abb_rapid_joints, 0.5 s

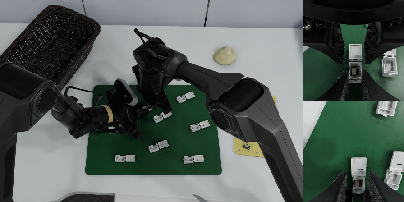R joints 41 139 -111 -3 66 99, 364 8 30, 1 0 -100, -84 -55 -1, 27. L joints -27 125 -43 33 -44 -4, 345 34 18, 46 -67 -58, -83 -56 -1, 15. Camera -120 -2 866, 50 1 -86, 1 -100 -1
T_ROB_R: MoveAbsJ [41.5,139.1,-111.3,-2.9,66.3,98.6], vmax, fine, tool0;
T_ROB_R: g_MoveTo 27.0;
T_ROB_L: MoveAbsJ [-27.1,125.5,-43.4,33.2,-44.2,-4.0], vmax, fine, tool0;
T_ROB_L: g_MoveTo 15.1;

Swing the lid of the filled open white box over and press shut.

T_ROB_R: MoveAbsJ [39.0,138.7,-108.2,-2.9,63.5,95.6], vmax, fine, tool0;
T_ROB_R: g_MoveTo 26.8;
T_ROB_L: g_MoveTo 11.4;
